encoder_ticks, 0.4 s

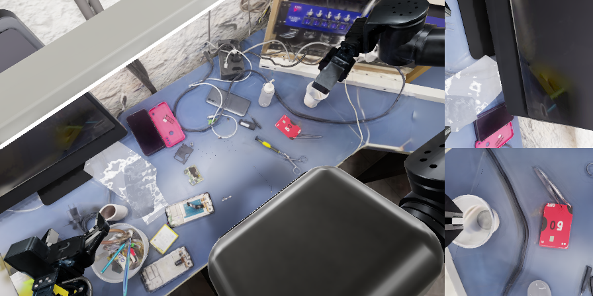R joints -35 -93 64 -108 8 0 60, 317 -477 128, 0 -1 -100, 95 31 -1, 8. L joints 24 15 27 -153 6 74 -37, 360 318 222, 79 -24 -57, -28 -96 2, 107. Camera 162 33 853, 22 -15 -96, -58 -82 0
1652,994,2779,814,2140,2044,2729,8,2320,2223,2357,308,2122,2889,1622,107

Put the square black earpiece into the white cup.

1659,1008,2788,817,2149,2056,2717,0,2320,2223,2357,308,2122,2889,1622,107
